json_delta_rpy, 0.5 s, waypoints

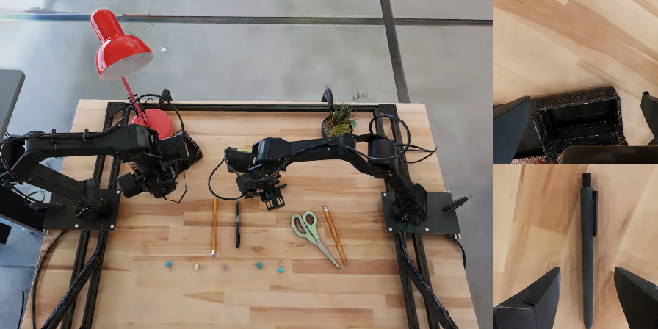R 68 -47 31, 0 -1 -100, 95 31 0, 38. L 57 255 112, 1 -1 -100, -50 87 -1, 79. Camera -304 7 1029, 41 0 -91, 1 -100 0

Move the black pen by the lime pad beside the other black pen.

{"right": {"position": {"x": 2.1, "y": 2.9, "z": -15.2}, "rotation": {"roll": 0.7, "pitch": 0.0, "yaw": 0.6}, "grip": 0.23}, "left": {"position": {"x": -0.1, "y": 0.0, "z": 0.0}, "grip": 1.00}}
